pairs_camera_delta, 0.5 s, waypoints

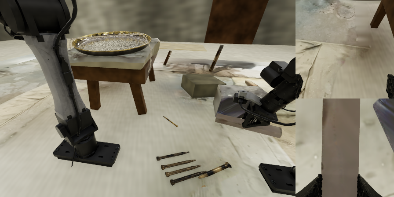R 377 91 509, -28 69 66, 52 -47 71, 37. L -421 -245 550, 11 7 99, 99 9 -12, 94. Camera 385, 1 -86 -51

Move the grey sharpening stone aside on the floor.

R: position x=-6 y=+23 z=+6 rotation rx=-0.1 ry=-6.6 rz=+2.1 grip=-37 | L: position x=+0 y=+0 z=+0
